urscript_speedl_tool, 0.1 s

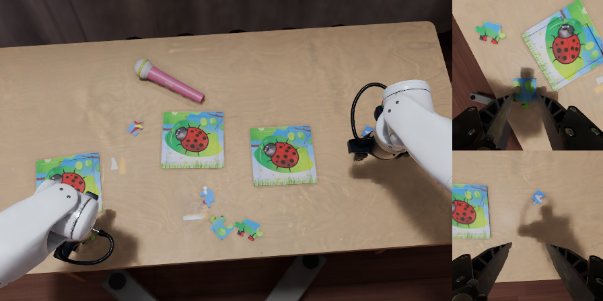R 319 988 381, 6 100 7, 100 -7 5, 57. L -303 1044 228, -15 99 5, 37 1 93, 39. Camera 1091, 0 93 37, 100 0 0

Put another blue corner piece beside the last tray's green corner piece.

speedl(in_tool([0.000, 0.000, 0.000, 0.00, 0.00, 0.00]), a=5) # right
rq_move(77) # right
speedl(in_tool([0.078, 0.106, 0.013, -0.12, -0.21, 1.05]), a=5) # left
rq_move(144) # left
